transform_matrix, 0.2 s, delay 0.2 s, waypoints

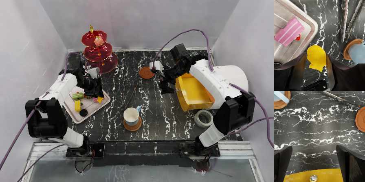R 299 -106 193, 4 64 -76, 100 -1 5, 86. L 291 241 105, 24 -40 -88, -15 -91 38, 37. Camera -125 9 848, 51 2 -86, 0 -100 -2
right matrix: -0.021 0.999 0.042 0.299 0.765 -0.012 0.644 -0.106 0.644 0.046 -0.764 0.193; gripper: 0.086
left matrix: 0.958 -0.148 0.244 0.291 -0.039 -0.914 -0.403 0.241 0.283 0.377 -0.882 0.105; gripper: 0.037

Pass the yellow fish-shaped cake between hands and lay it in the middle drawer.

right matrix: -0.030 1.000 0.008 0.299 0.512 0.009 0.859 -0.081 0.858 0.030 -0.512 0.213; gripper: 0.087
left matrix: 0.974 -0.055 0.222 0.299 0.097 -0.780 -0.618 0.187 0.207 0.623 -0.754 0.145; gripper: 0.000
